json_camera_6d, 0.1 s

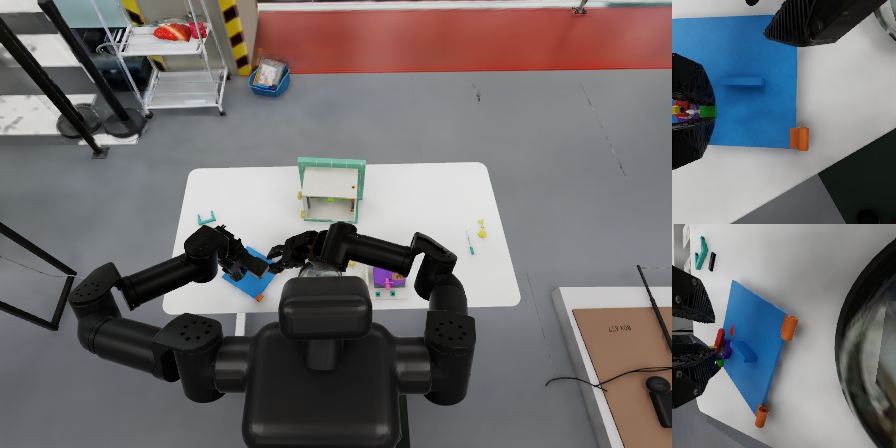R -222 125 1269, -69 29 66, -9 87 -48, 26. L -314 167 1291, -3 48 88, -51 75 -42, 11. Camera 1256, -1 -49 -87
{"right": {"position": [-0.222, 0.125, 1.269], "rotation": [0.715, 0.393, 0.578, -0.095, 0.874, -0.477], "gripper": 0.026}, "left": {"position": [-0.314, 0.167, 1.291], "rotation": [0.858, 0.465, -0.220, -0.513, 0.746, -0.425], "gripper": 0.011}}

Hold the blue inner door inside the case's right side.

{"right": {"position": [-0.222, 0.125, 1.268], "rotation": [0.715, 0.392, 0.579, -0.094, 0.874, -0.476], "gripper": 0.026}, "left": {"position": [-0.321, 0.165, 1.294], "rotation": [0.860, 0.462, -0.217, -0.509, 0.748, -0.426], "gripper": 0.000}}
